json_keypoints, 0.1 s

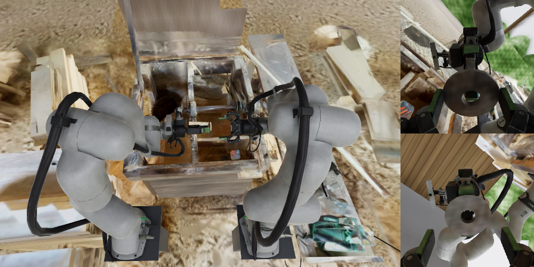R 389 -117 332, -5 100 1, -76 -3 -65, 91. L 389 -70 331, 5 -100 -1, -64 -4 77, 78. Camera -158 -31 1224, 50 0 -86, -1 -100 -1
{"right": {"points": [395.4, -237.2, 331.1, 431.4, -115.4, 367.8, 347.1, -119.3, 295.9]}, "left": {"points": [383.5, 49.7, 332.1, 357.6, -72.0, 368.7, 420.3, -68.5, 293.5]}}

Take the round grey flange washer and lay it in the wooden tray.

{"right": {"points": [394.2, -216.5, 329.9, 429.9, -94.6, 366.1, 345.9, -98.8, 294.5]}, "left": {"points": [383.5, 49.7, 332.1, 370.7, -71.2, 352.9, 407.3, -69.1, 308.9]}}
